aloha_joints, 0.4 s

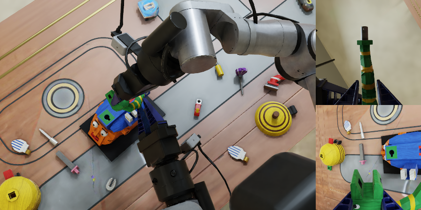R joints -105 -49 56 -80 -102 76 -26, 470 31 265, 30 49 -82, 0 -86 -52, 34. L joints -70 43 -84 -135 -33 91 118, 439 -13 226, 93 -36 2, 21 49 -85, 26. Camera 142 183 1201, 26 -21 -94, -63 -78 0
[-1.224, 0.754, -1.459, -2.360, -0.581, 1.592, 2.062, 0.25, -1.828, -0.850, 0.975, -1.394, -1.773, 1.327, -0.446, 0.33]

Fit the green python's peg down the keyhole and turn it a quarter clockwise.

[-1.236, 0.785, -1.151, -2.565, -0.057, 1.709, 2.118, 0.24, -1.828, -0.850, 0.975, -1.394, -1.773, 1.327, -0.447, 0.00]
